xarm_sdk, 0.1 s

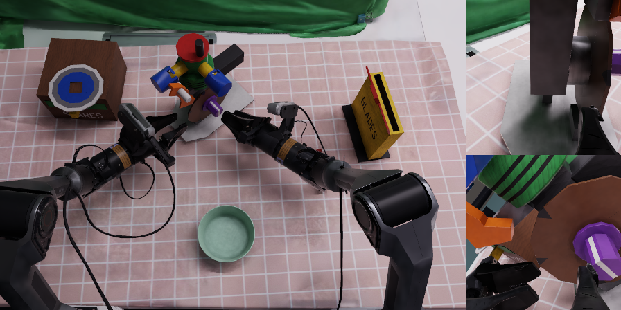R 426 -9 94, 60 78 -17, 47 -51 -72, 42. L 409 113 94, 65 -72 -24, -74 -67 0, 23. Camera 10 -3 912, 37 -1 -93, 1 -100 1
right.set_servo_cartesian([426.3, -9.1, 93.9, -102.9, -42.2, -28.6])
right.set_gripper_position(355)
left.set_servo_cartesian([408.5, 113.2, 93.7, 178.9, -76.0, -46.6])
left.set_gripper_position(200)

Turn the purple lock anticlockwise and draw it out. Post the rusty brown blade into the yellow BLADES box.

right.set_servo_cartesian([424.3, -7.2, 90.7, -103.1, -41.7, -28.0])
right.set_gripper_position(358)
left.set_gripper_position(209)
